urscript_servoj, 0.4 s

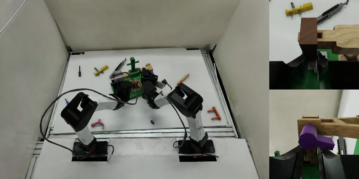R joints 45 119 55 63 54 91, 443 -25 170, 99 -16 0, 0 1 -100, 24. L joints -41 97 44 22 -57 -26, 381 159 118, 90 35 -27, 36 -93 -1, 16. Camera -191 23 964, 53 2 -85, -1 -100 -3
servoj([0.7807, 2.0694, 0.9587, 1.0988, 0.9497, 1.5906]) # right
rq_move(186) # right
servoj([-0.7096, 1.6993, 0.7667, 0.3913, -0.9996, -0.4525]) # left
rq_move(209) # left

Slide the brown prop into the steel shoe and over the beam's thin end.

rq_move(255) # right
servoj([-0.7378, 1.7374, 0.8085, 0.3934, -1.0046, -0.4716]) # left
rq_move(255) # left
